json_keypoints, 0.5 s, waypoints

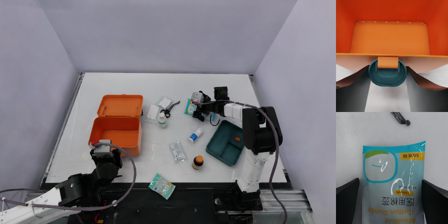R 469 -170 33, 44 70 -56, 90 -30 33, 83. L 186 232 107, 94 0 -33, 1 -100 2, 49. Camera -96 9 839, 56 -2 -83, -2 -100 2
{"right": {"points": [416.9, -254.9, 99.7, 423.2, -155.1, 15.7, 515.3, -185.5, 49.3]}, "left": {"points": [72.5, 232.2, 146.3, 186.1, 197.9, 107.3, 185.5, 266.8, 105.9]}}

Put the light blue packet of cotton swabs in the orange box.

{"right": {"points": [396.0, -247.7, 97.1, 424.4, -155.6, 9.8, 503.0, -179.9, 67.4]}, "left": {"points": [71.8, 233.1, 145.4, 184.7, 220.7, 104.9, 184.8, 245.9, 105.0]}}
